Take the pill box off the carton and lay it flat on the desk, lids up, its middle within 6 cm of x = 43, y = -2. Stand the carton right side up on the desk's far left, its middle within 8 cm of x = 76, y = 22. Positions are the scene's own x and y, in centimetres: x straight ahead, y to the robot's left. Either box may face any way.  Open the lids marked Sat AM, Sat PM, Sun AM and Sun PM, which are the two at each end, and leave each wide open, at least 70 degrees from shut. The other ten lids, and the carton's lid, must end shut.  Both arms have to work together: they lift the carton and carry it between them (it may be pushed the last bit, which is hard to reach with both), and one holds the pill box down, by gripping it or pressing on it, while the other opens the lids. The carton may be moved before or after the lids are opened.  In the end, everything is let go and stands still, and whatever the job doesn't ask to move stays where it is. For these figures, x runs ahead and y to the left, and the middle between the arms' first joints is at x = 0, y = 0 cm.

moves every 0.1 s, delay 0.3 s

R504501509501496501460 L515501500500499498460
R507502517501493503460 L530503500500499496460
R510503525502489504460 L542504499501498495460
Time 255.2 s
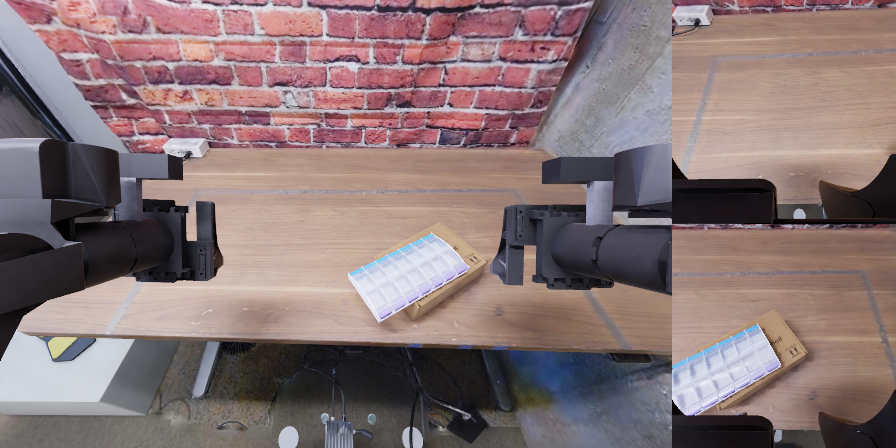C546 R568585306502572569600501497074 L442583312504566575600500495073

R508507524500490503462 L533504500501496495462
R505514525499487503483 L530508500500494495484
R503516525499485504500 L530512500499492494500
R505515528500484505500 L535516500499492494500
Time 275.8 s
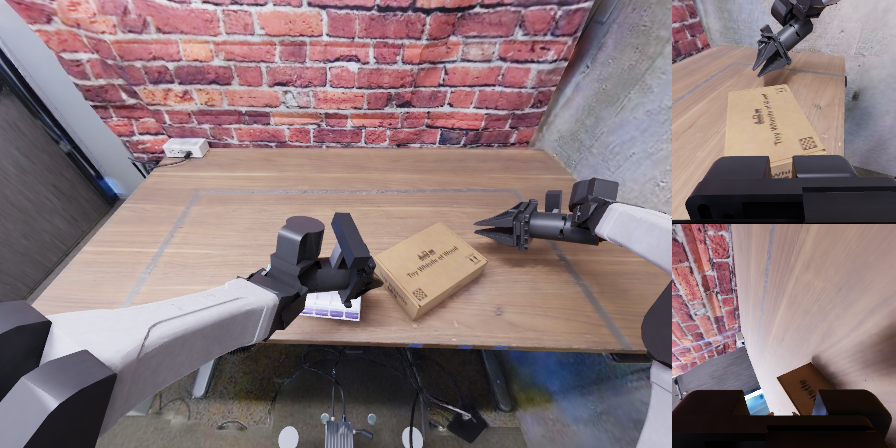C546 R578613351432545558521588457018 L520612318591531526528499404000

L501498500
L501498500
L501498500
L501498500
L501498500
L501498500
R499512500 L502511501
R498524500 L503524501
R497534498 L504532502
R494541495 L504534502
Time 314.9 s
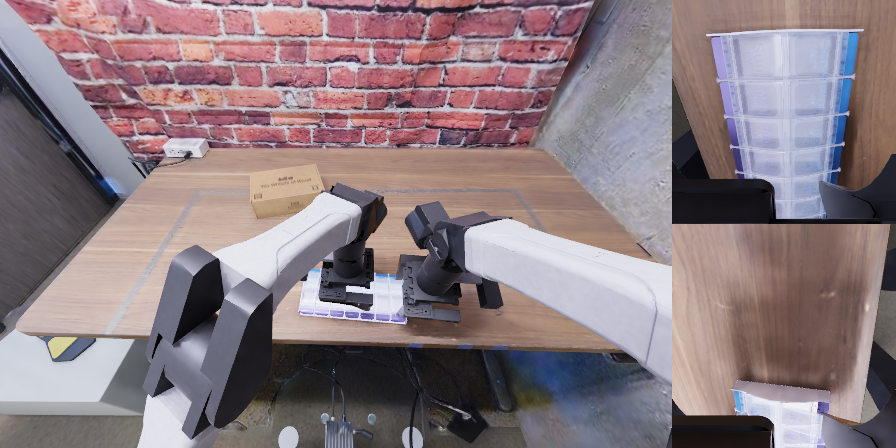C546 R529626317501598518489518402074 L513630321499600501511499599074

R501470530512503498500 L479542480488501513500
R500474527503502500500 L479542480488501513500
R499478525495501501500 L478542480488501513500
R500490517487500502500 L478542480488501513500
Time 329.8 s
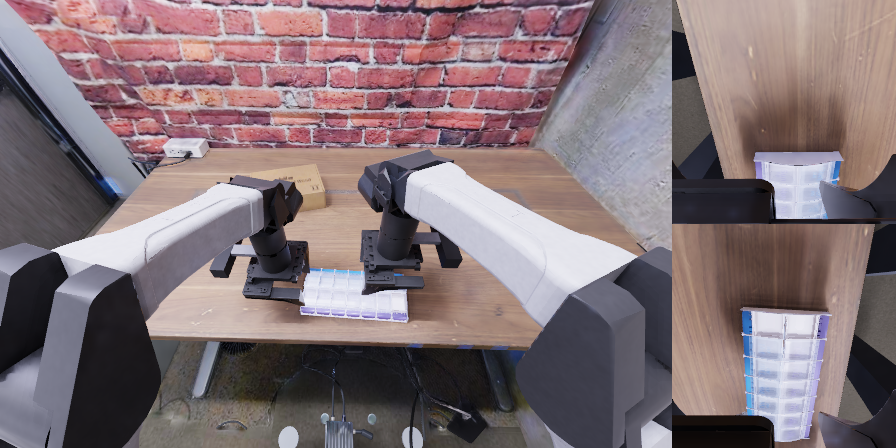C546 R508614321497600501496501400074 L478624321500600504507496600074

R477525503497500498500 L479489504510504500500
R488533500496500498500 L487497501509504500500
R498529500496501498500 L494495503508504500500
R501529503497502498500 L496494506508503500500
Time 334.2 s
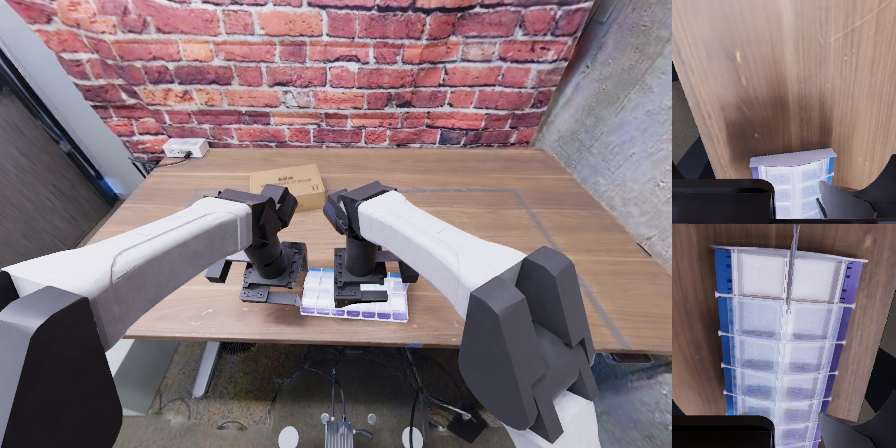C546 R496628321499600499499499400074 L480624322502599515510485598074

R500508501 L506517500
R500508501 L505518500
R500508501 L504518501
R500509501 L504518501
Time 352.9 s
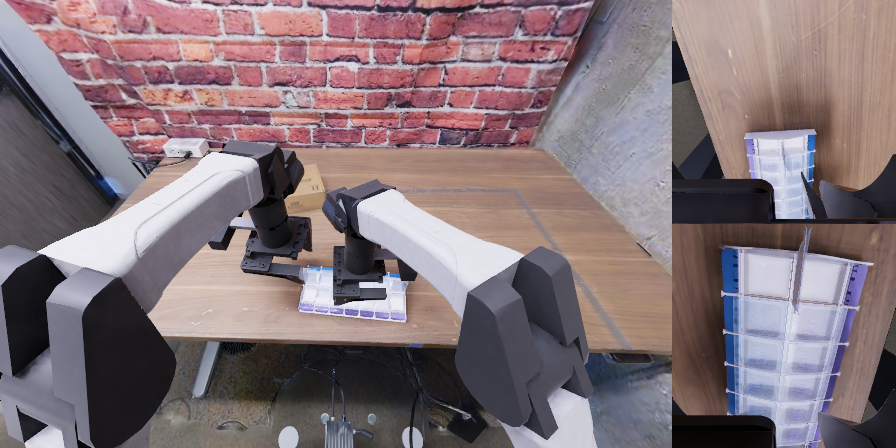C546 R495626323498600500498500400073 L481611327499600509512491599074

R507464488503501495500 L489486496510500499500
R516460485507498493500 L485489494510500499500
R515462487507499494500 L488493498508500500500
R511462488507499497500 L491497503505499500500
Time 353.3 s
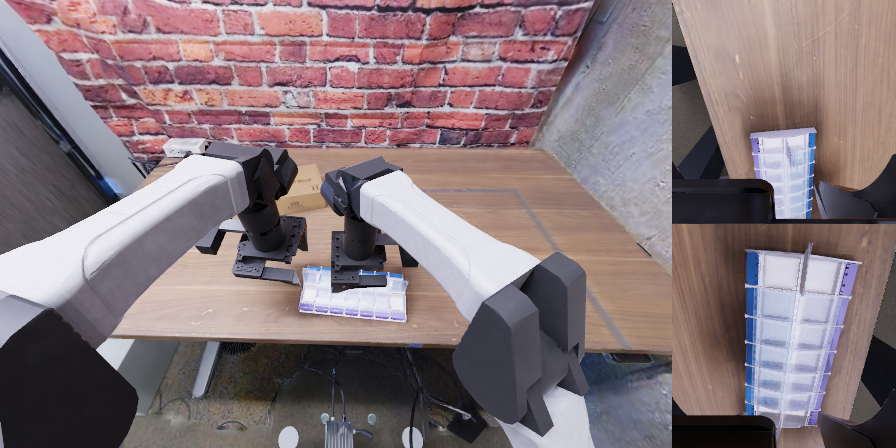C546 R495618324498600502498502400073 L479607323500599517513483598074

R506465494507499499500 L496500507503499500500
R505472494505499499500 L497503505
R504475495504499500500 L497504502
R503476495504499500500 L497504501
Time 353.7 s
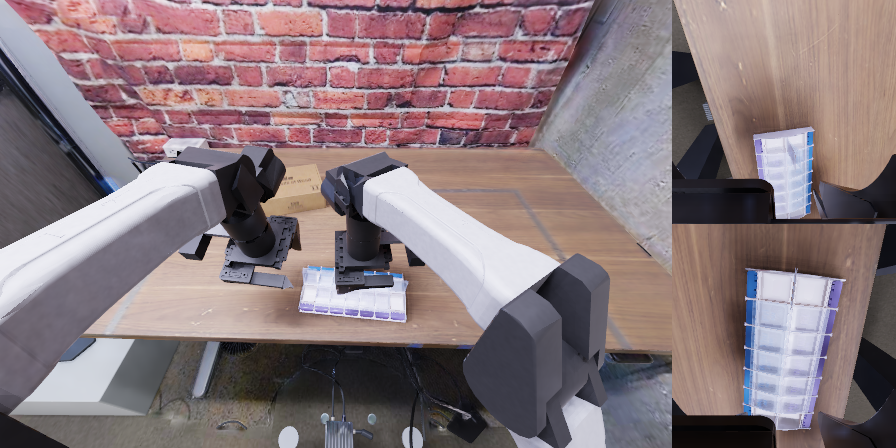C546 R498615322502600505499505400073 L477604322500597524513477596074

R503477494503499500500 L497504500
R502481495 L498503500
R502491495 L499503500
R502498497 L500502500
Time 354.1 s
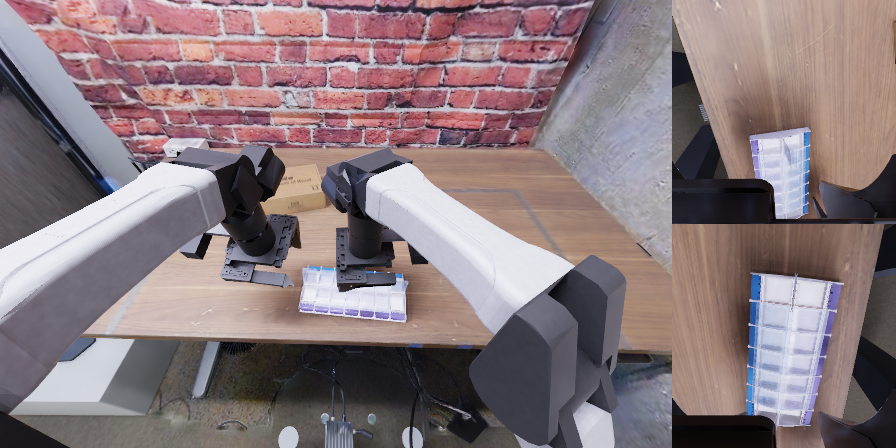C546 R498610322502600509499509400073 L476605323500597524513476596074

L500502500
L500502500
R499500503 L500502500
R498500503 L500502500
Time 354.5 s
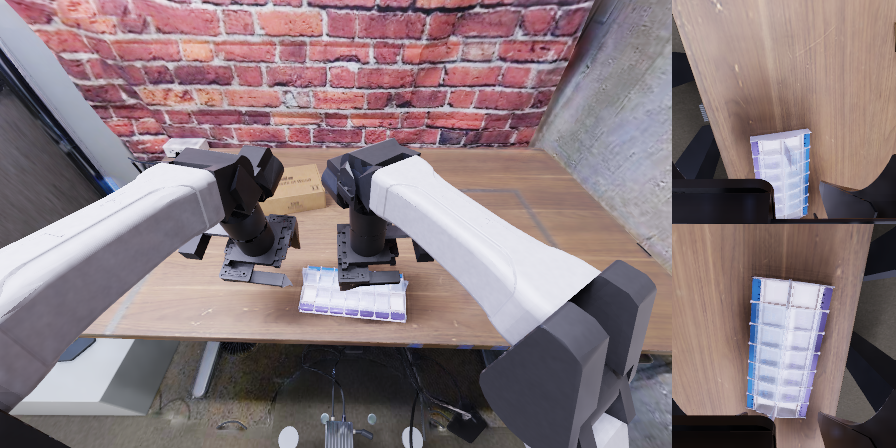C546 R499609320503600508500508400073 L476605323500597524513476596074

R499501503 L500502500
R499502502 L500502500
R499503501 L500502500
R499503501 L500502500
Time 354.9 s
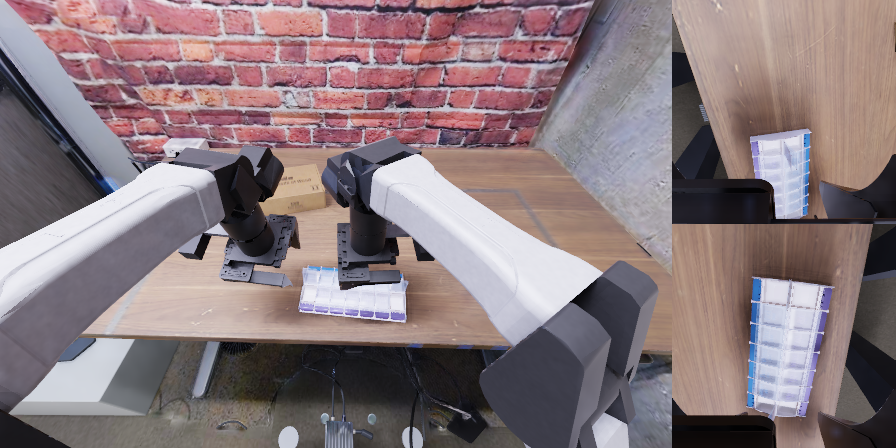C546 R499608320503600509500509400073 L476605323500597524513476596074

R500504500 L500502500
R500504500
R500504500
R500504500
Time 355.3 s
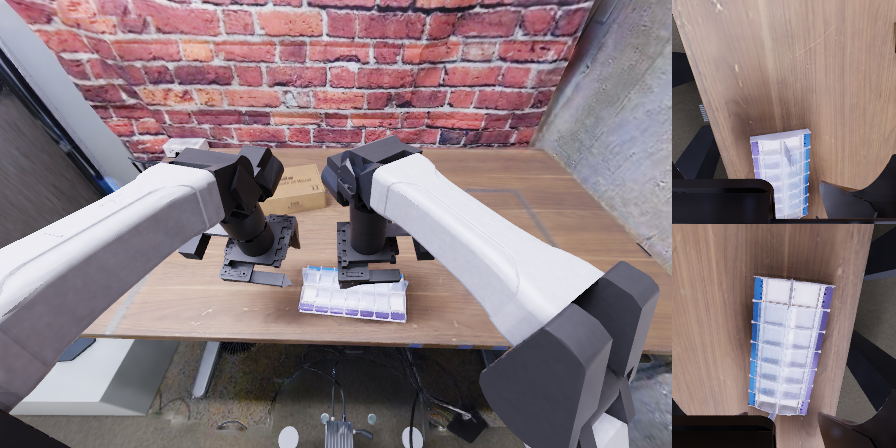C546 R499607320503600509500509400073 L476605323500597524513476596074

R500504500
R500504500
R500504500
R500504500
R500504500
R500504500
R500504500
R500504500
R500504500
R500503500
R500503500
R500503501
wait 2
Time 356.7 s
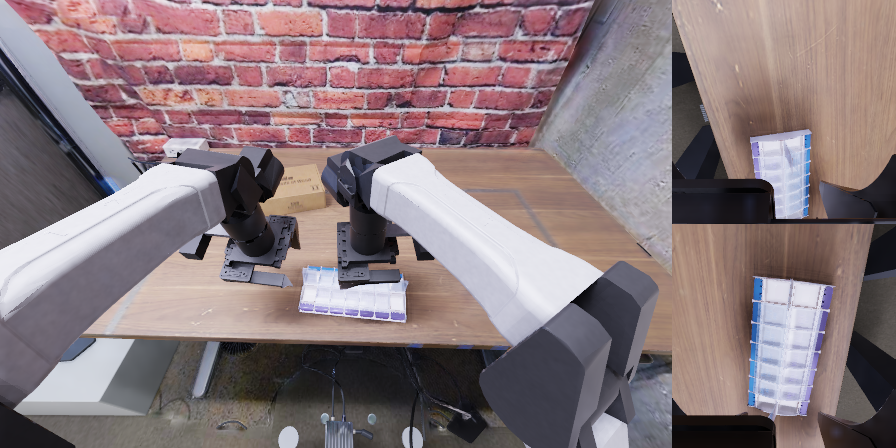C546 R499608320503600509500509400073 L476605323500597524513477596074

hold
hold
hold
hold
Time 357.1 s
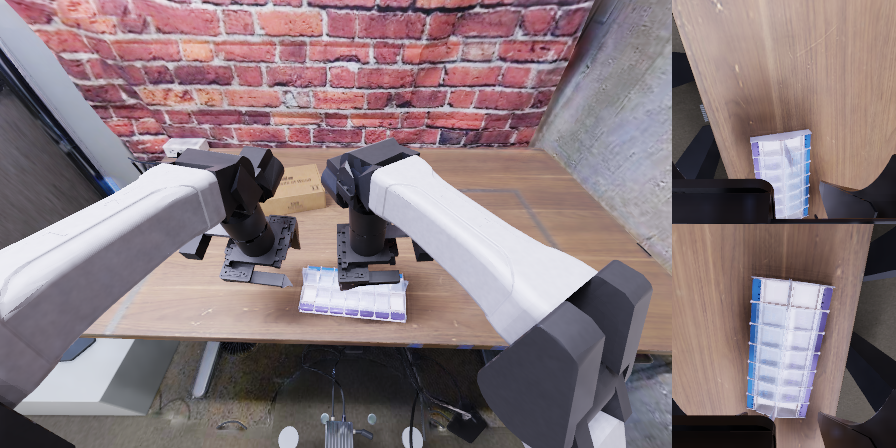C546 R499609320503600508500508400073 L476605323500597524513477596074

done
